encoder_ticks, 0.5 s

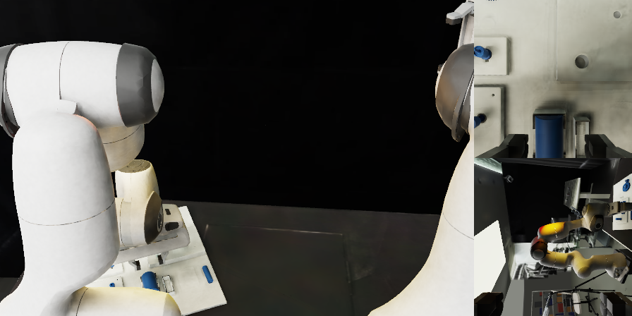R joints 7 6 -44 -95 67 32 17, 401 -310 615, -40 91 -11, 4 -10 -99, 78. L joints 3 11 0 -158 -3 169 28, 389 270 77, 2 -1 -100, 37 -93 1, 44. Camera -387 31 880, 84 3 -54, 4 -100 0
2129,2112,1547,966,2813,2416,2246,78,2084,2170,2046,253,2017,3976,2372,44

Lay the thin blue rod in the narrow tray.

2129,2112,1547,966,2813,2416,2246,78,2024,2243,1961,419,1938,3737,2289,45
